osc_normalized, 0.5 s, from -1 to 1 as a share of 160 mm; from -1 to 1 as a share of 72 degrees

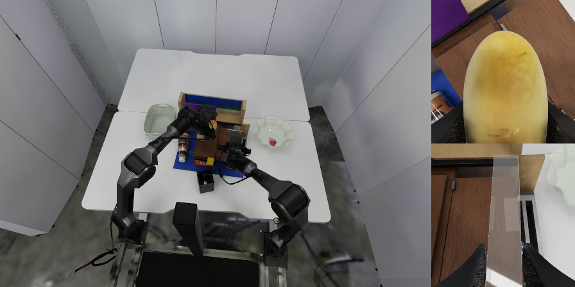R 377 -104 191, 70 -4 -71, -6 -100 0, 28. L 417 29 219, 33 -24 -92, -60 -80 -1, 55. Camera -158 -44 1065, 52 3 -85, 9 -100 3

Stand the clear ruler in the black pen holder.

[-0.206, 0.133, 0.139, 0.282, 0.156, -0.103, 0.54, 0.241, 0.810, -0.122, 0.088, 0.028, -0.034, -0.02]
